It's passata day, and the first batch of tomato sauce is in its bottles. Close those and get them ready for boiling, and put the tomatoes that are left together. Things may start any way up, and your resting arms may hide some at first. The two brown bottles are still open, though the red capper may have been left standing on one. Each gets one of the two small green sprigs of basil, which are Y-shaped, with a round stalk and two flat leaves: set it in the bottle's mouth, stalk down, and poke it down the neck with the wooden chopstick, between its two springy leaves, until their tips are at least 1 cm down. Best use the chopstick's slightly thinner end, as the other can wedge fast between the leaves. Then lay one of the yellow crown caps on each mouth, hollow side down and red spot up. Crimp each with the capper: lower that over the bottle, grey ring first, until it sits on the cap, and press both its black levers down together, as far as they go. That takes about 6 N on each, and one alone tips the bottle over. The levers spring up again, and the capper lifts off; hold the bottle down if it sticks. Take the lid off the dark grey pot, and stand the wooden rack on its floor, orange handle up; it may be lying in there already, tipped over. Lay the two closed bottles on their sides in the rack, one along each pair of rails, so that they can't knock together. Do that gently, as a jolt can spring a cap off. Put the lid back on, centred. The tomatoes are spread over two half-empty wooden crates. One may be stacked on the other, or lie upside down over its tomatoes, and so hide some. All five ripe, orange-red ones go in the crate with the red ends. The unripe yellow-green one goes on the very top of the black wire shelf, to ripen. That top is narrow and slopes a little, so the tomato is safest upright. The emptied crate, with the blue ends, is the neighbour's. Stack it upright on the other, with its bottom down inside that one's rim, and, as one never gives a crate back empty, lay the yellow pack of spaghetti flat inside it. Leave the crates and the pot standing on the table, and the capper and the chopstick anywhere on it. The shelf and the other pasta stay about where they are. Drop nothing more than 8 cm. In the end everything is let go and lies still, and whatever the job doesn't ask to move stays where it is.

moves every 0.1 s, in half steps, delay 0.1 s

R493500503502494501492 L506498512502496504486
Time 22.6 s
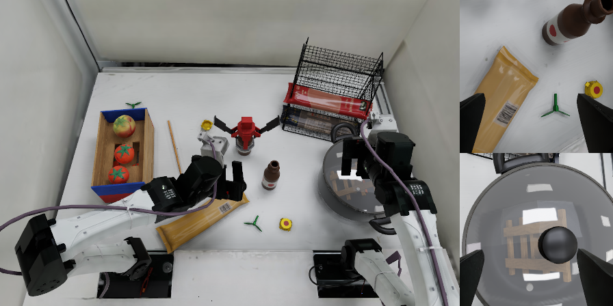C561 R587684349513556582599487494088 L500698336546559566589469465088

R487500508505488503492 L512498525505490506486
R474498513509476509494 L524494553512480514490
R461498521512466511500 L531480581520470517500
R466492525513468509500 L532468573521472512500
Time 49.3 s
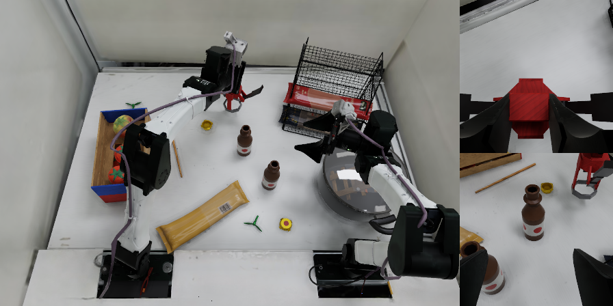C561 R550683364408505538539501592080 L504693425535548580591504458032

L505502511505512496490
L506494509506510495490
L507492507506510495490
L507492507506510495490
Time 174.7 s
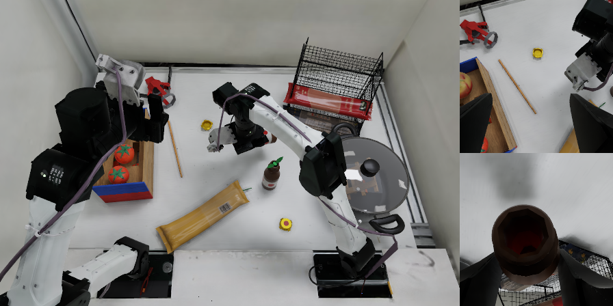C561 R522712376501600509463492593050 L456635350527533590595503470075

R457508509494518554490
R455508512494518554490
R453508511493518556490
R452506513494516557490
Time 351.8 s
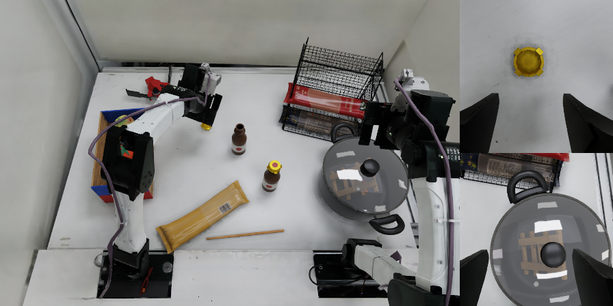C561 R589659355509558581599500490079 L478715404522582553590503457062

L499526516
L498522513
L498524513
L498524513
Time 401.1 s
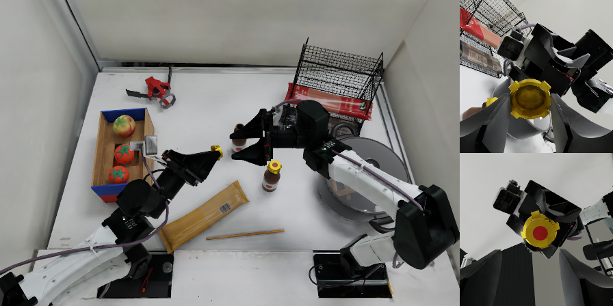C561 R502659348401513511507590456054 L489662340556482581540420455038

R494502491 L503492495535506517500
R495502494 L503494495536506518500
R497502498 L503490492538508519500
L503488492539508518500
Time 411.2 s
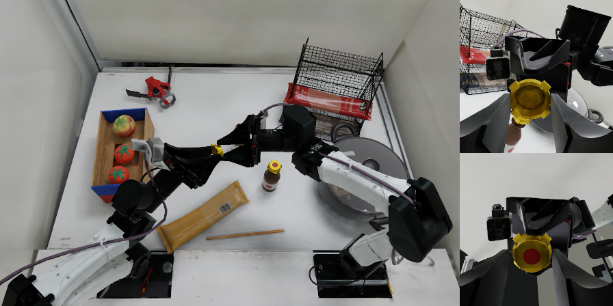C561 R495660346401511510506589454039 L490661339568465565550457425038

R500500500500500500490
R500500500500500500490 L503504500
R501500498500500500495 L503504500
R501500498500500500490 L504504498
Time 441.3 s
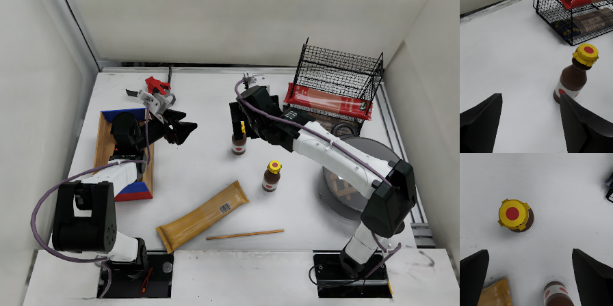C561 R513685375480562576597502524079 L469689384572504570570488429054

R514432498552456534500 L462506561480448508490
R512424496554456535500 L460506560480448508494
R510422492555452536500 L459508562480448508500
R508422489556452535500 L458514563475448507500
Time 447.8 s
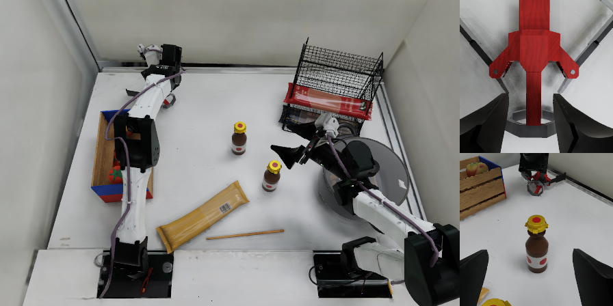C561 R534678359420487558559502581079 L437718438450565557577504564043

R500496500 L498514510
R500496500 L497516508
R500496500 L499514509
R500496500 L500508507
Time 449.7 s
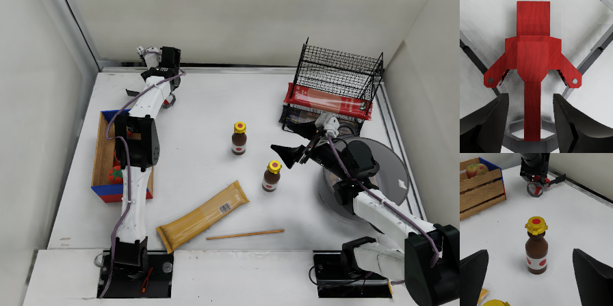C561 R534677359420487558559501581079 L436721439450565557577503564043

hold
hold
hold
L499496502
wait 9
L502496501502500501460
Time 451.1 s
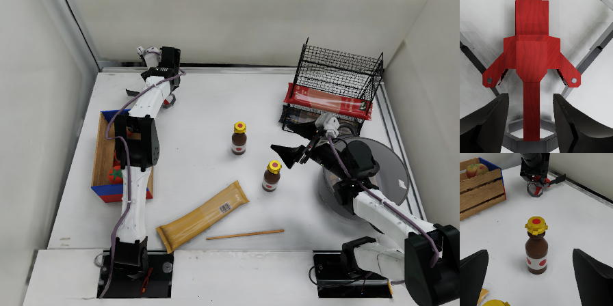C561 R534677359420487558559501581079 L436721439451566557577503563043

L502498501502500501460
L502498501502500501471
L502498501502500501487
L500498500502500501487
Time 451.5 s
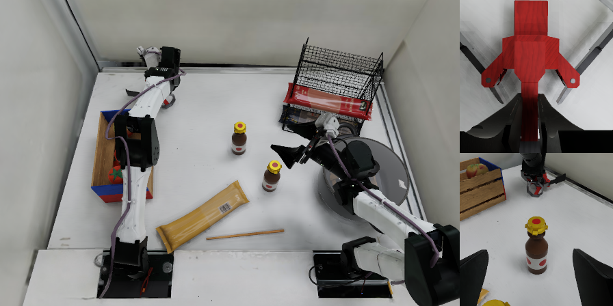C561 R534677359420487558559501581079 L436721440451566557577503563014

L502498501502500501487
L500484500
L500472500
L501442498
L500416500
L500416497
L499432492
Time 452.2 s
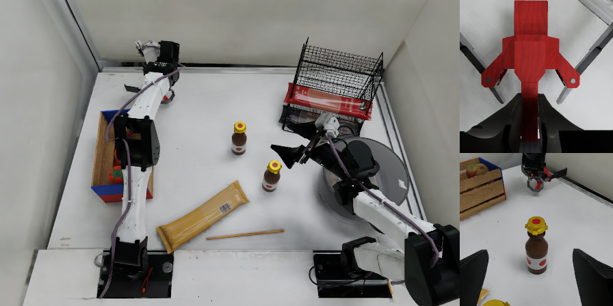C561 R534677359420487558559501581079 L437713441451564559578501563014

L498472482492500501490
L499500480489500502490
L498514482489500502490
L500510486492500501490
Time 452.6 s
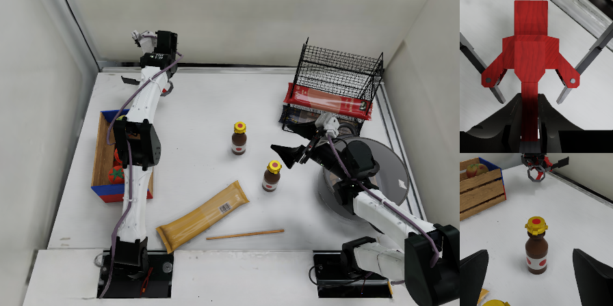C561 R534677359420487558559501581079 L437707441451564559578501563014

L500502493
L499500494
L500496497
L500492497
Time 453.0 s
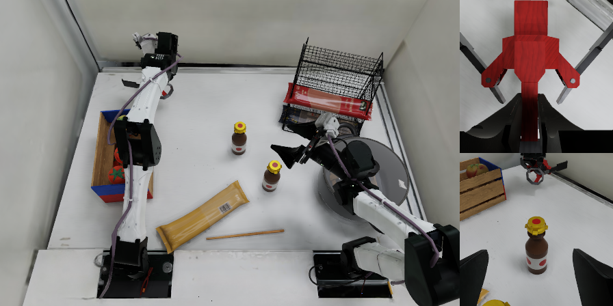C561 R534677359420487558559501581080 L437708440451566558578503563014

L500492497
L500492497
L500492497
L500492497
L500492497
L500492497
L500492497
L500492497
L500492497
L500492497
L500492497
L500492497
L500492497
L500492497
L500492497
L500492497
L500492497
L515492493502504501490
L530490489502510501490
L553488476502522501490
L572456470507532500490
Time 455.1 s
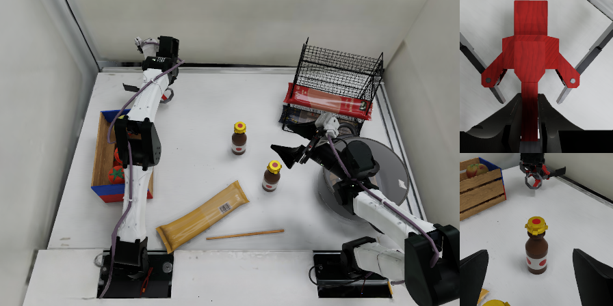C561 R534677359420487558559501581080 L437715438451569554579507561014

L597422473518542498490
L612400483526548494490
L587406498528538495490
L579424492523538494490
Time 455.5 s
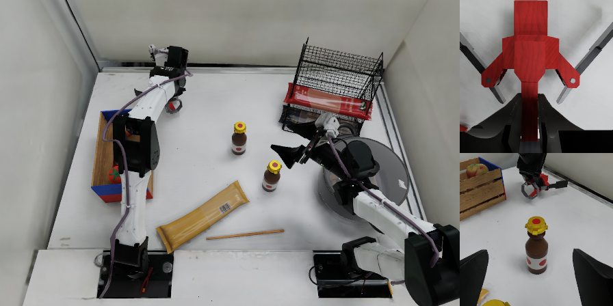C561 R534677359420487558559502581080 L448715430462570560588509546014

L574444478518538495490
L568458448512542496490
L566452434512546496490
L556442451518538495490
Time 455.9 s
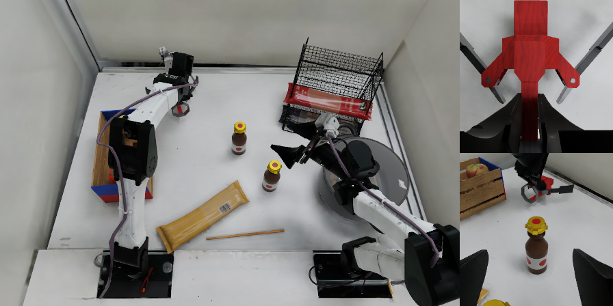C561 R534677359420487558559502581080 L455715424473571565595508530014

L545434453522536493490
L537440450522536493490
L530454443516532494490
L535458436516536494490
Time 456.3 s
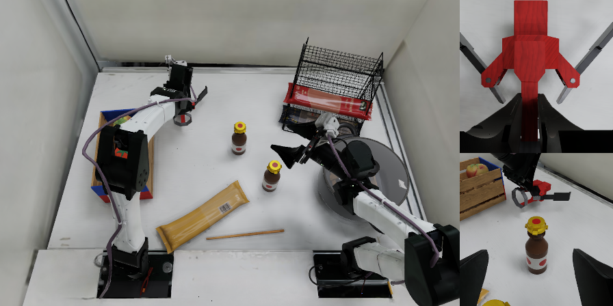C561 R534677359420487558559502581080 L458713413485570569599507514014

L539458434516538494490
L536464438516534494490
L533464435515532493490
L529468435516532491490
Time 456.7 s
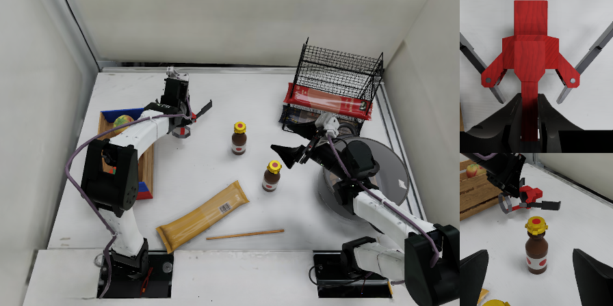C561 R534677359420487558559502581080 L460712401496570571600506500014

L525474444515526493490
L524478438513526495490
L523480443515524493490
L522482447513522492490
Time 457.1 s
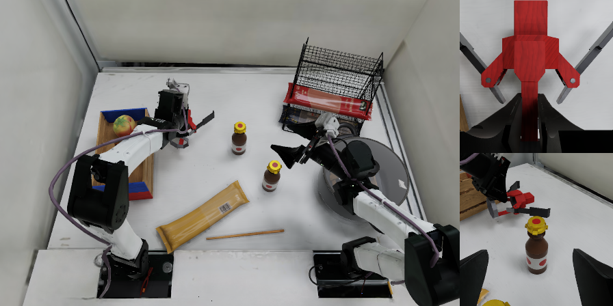C561 R534677359420487558559502581080 L460713390503570572599506490014

L520482451512520494490
L520480461513518492490
L519482462512516494490
L520484465512516494490
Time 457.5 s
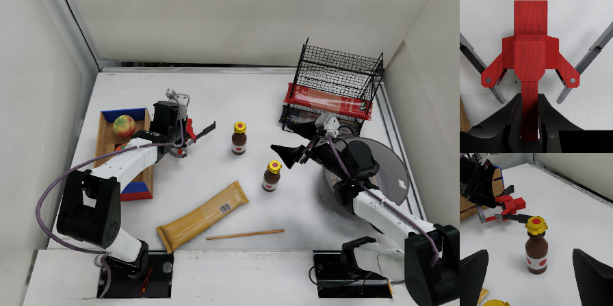C561 R534677359420487558559502581080 L460713382509569572598505483014

L521484473512514494490
L520484482511512495490
L520484485509512494490
L520484485509510494490
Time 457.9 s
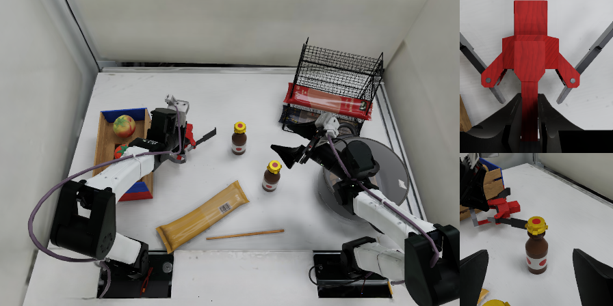C561 R534677359420487558559502581080 L460714378512569572598505479014

L518486481509510494490
L518488478509510494490
L517486483509510494490
L517486490509510494490
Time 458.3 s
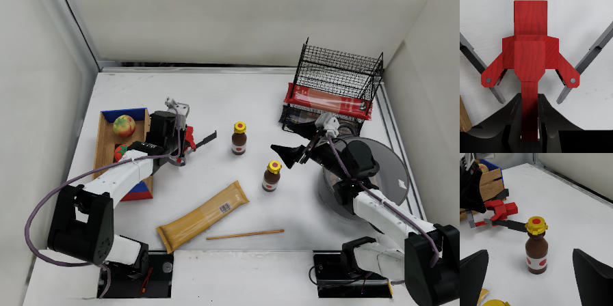C561 R534677359420487558559502581080 L460714375513569572597505478014

L518484495509508494490
L518486498509508494490
L517486497509506494490
L517486497509506494490
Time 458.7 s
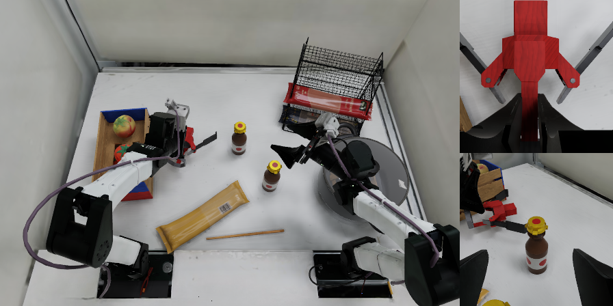C561 R534677359420487558559502581080 L460714374514568571597505476014

L517484497509506494490
L517484500509506494490
L517484500509506494490
L517484500509506494490
L517484500509506494490
L517484500509506494490
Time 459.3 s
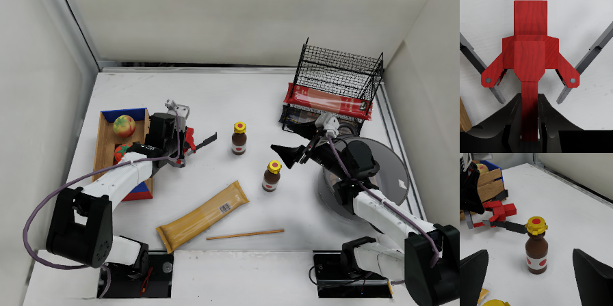C561 R534677359420487558559502581080 L460714374514568572597505476014

L516484499508506496490
L512488501505504496490
L506494502
hold
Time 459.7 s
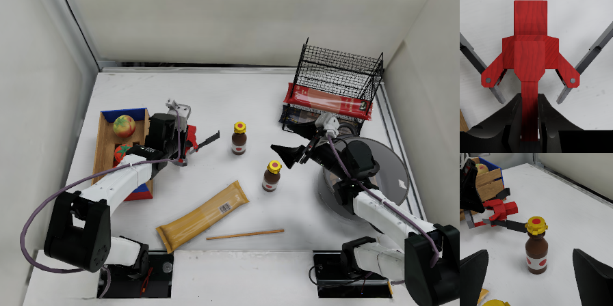C561 R534677359420487558559502581080 L462712374517566573596504474014

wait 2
L500508500
L500514500
L500520500
L500524500
L500526500
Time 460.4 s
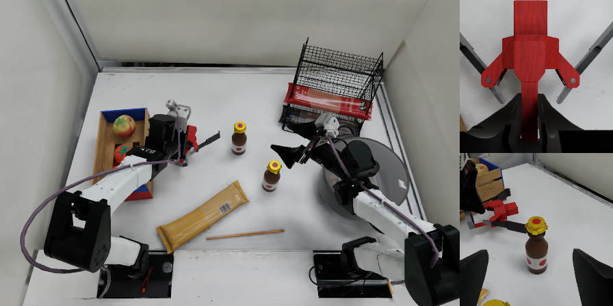C561 R534677359420487558559502581080 L462713374518565574596503474014

L502528501
L502532501
L502534501
L502534501
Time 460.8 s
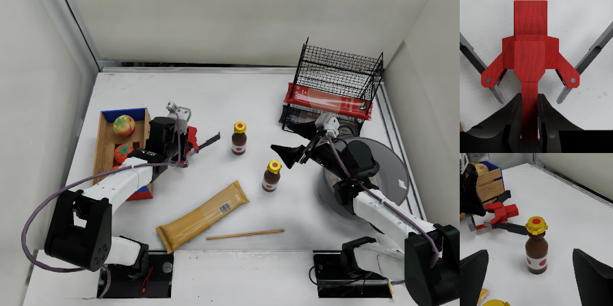C561 R534677359420487558559502581080 L462715374518564574596503474014

L500534500
L502532501
L500528500
L499528502
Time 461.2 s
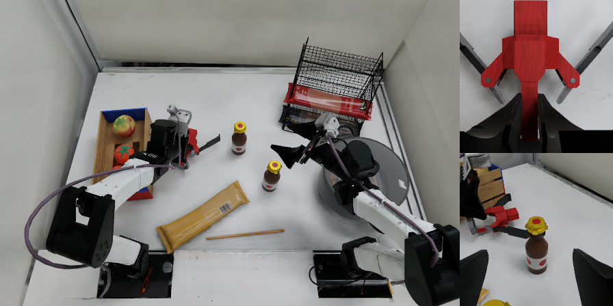C561 R534677359420487558559502581080 L462718374518564574596503474014

L497528500
L496530502
L494532501
L496534502
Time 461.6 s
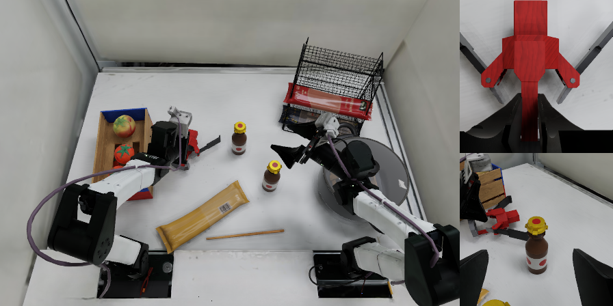C561 R534677359420487558559502581080 L462720374519564574596503473014

L497530500
L497528500
L494530498
L492530497
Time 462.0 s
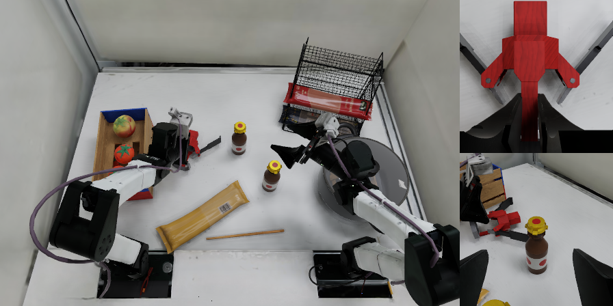C561 R534677359420487558559502581080 L463721375519563575596503473014

L493530495494498501490
L500500500500500500490
L500500500
hold
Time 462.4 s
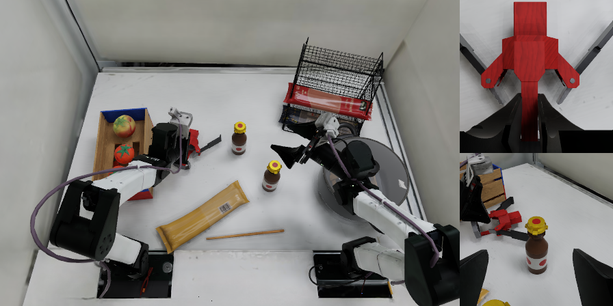C561 R534677359420487558559502581080 L463721376519562576596503473014

hold
L497502500500500500529
L497502500500500500529
L497502500500498500526
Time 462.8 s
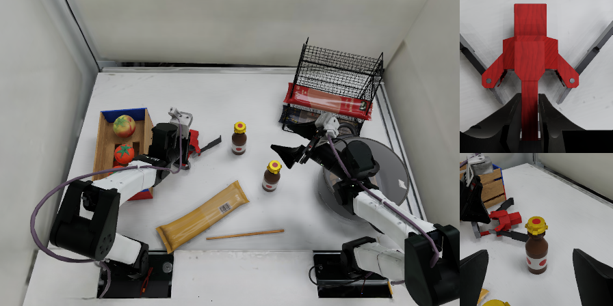C561 R534677359420487558559502581080 L463721376519562576596503473015

L495504497
L493506495
L493508495
L495508494
L495500494
L495490494
L495470494
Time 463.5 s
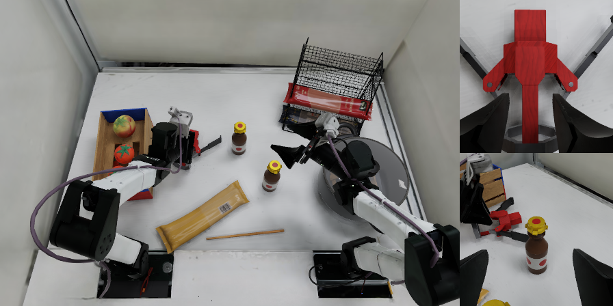C561 R534677359420487558559502581080 L463720376520560577596503473042

L496454492493500503500
L495440494493498503500
L496438492492498501500
L493458485488498504500
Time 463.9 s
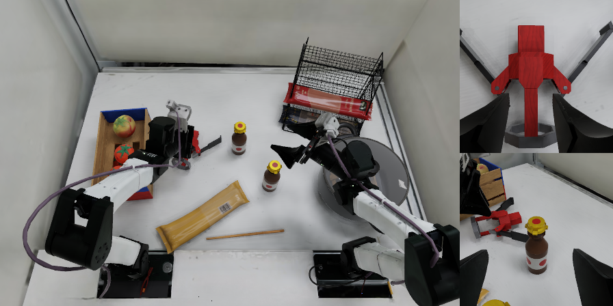C561 R534677359420487558559502581080 L464711377521557579596503473042

L493480483485498504500
L492500480485498504500
L493512483487498505500
L493510485488498504500
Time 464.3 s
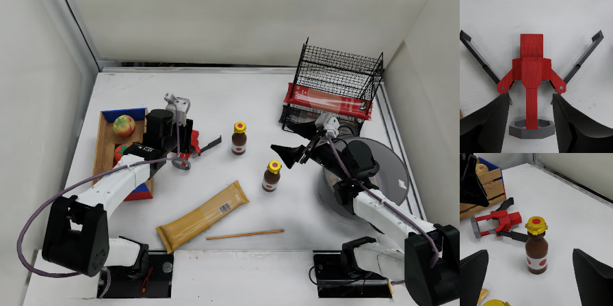C561 R534677359420487558559502581080 L463705377520558579596503473042

L495506489490498503500
L496504492493498503500
L497502493493498503500
L496502495494498501500
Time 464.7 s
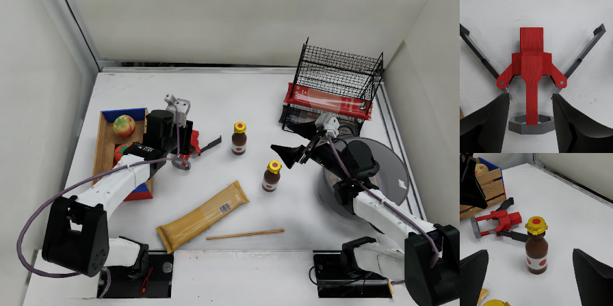C561 R534677359420487558559502581080 L463707376520560577596503473042

L496502495494498501500
L496502495
L496502495
L496502495
L496502495494498501500
L496502495
L496500495
L498500496
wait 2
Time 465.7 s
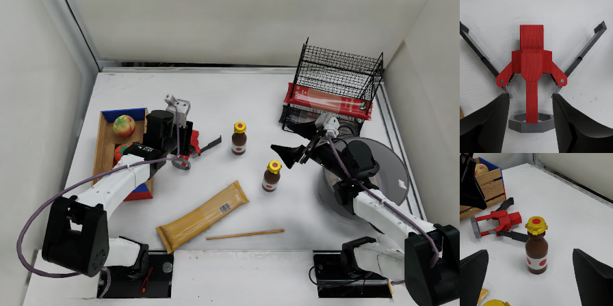C561 R534677359420487558559502581080 L463707376520561577596503473042

hold
hold
hold
hold
hold
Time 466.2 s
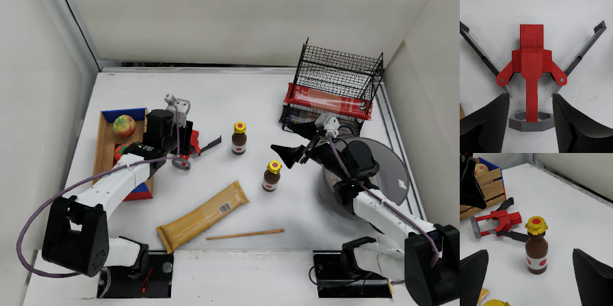C561 R534677359420487558559502581080 L463706376520562576596503473042

hold
hold
hold
hold
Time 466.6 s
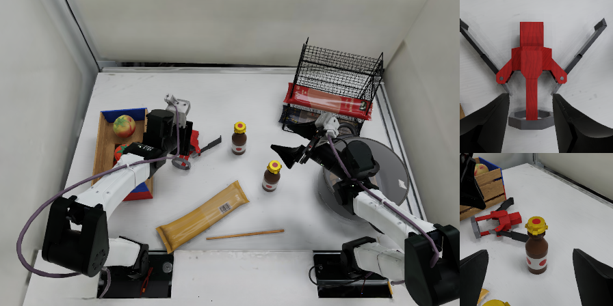C561 R534677359420487558559502581080 L463707375519562576596503473042

L500500507495500504520
L499500512488500504520
L504504522474500509515
L504520525459500513500
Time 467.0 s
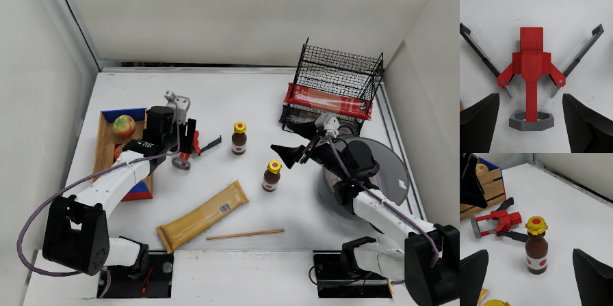C561 R534677359420487558559502581080 L463704377519563575596502473061

L501536523447498517500
L498544513440498519500
L495546504437498520500
L494544498435500520500
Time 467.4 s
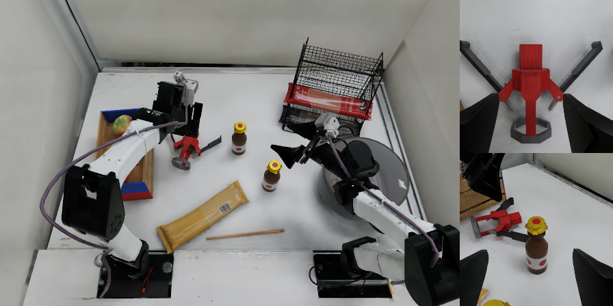C561 R534677359420487558559502581080 L466702386516576563596503473062

L492544494433500519500
L491544491432500521500
L489544485433498519500
L486542478433498519500
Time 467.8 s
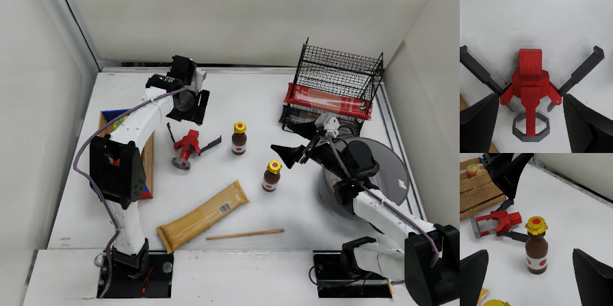C561 R534677359420487558559502581080 L469703394509589544596504472062

L482540470439498518500
L480538466442498516500
L477548460452498513500
L477552457459498510500
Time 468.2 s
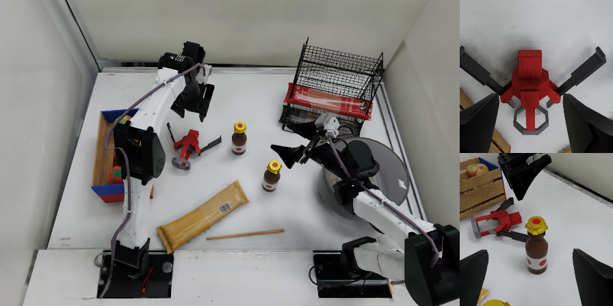C561 R534677359420487558559502581080 L470705398504596527596504471062

L477556457465498508500
L482548470474498506500
L487542481481498503500
L489542485484498501500
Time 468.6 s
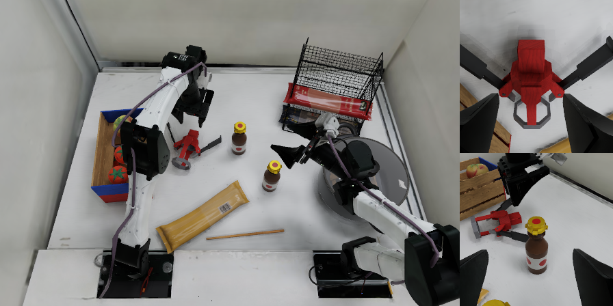C561 R534677359420487558559502581080 L469709395501599517596504471062

L489544485486498502500
L490548486486498502500
L489544488487498501500
L490534490490498500500
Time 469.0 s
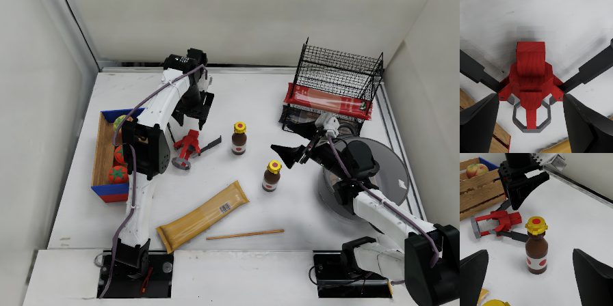C561 R534677359420487558559502581080 L469712395500599515596505471062

L491530489490498500500
L489526488490500500500
L488524486490500500500
L489524485489498502500
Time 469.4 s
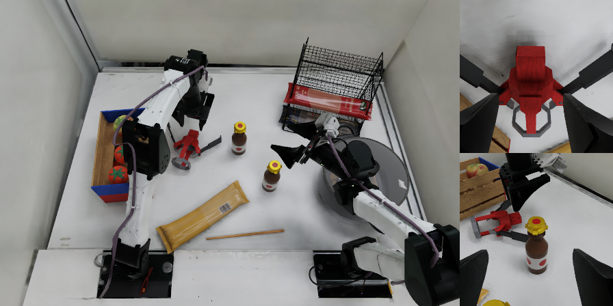C561 R534677359420487558559502581080 L469713395500599515596504471062

L489522485489498502500
L489520485490500500500
L489520485490500500500
L489520485490500500500
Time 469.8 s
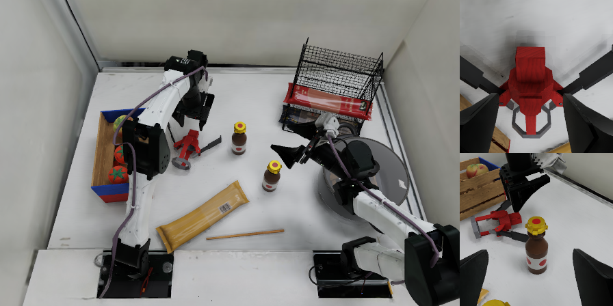C561 R534677359420487558559502581080 L469714395500599515596504471062

L489518485490500500500
L489516485490500500500
L489514488490498500500
L491510489493500500500
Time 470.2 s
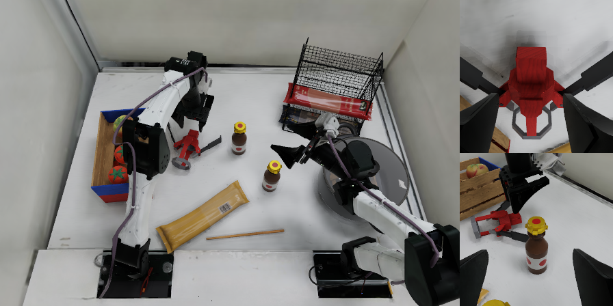C561 R534677359420487558559502581080 L469715395500599514596504471062

L494510488493500500500
L494510488493500500500
L494510488493500500500
L494510488493500500500
L494510488493500500500
L492510490493500500500
L494506491
L497504493
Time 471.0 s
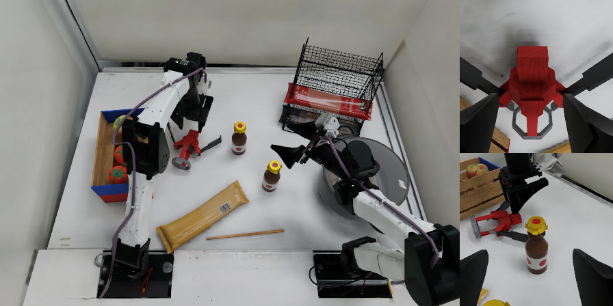C561 R534677359420487558559502581080 L468715394500599512596504472062

L497504493
L499504492
L499504492
L497504493
L499502494
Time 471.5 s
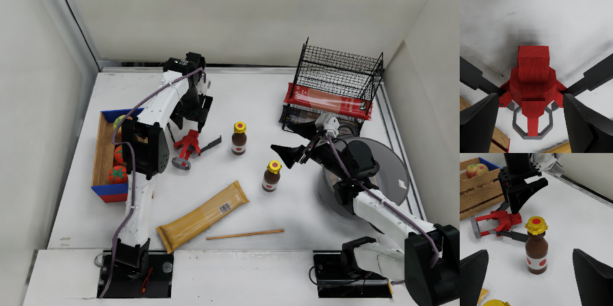C561 R534677359420487558559502581080 L468716394500599512596503472062

L499502494
L498516496
L500532497
L500546497
L501544506
L504536512
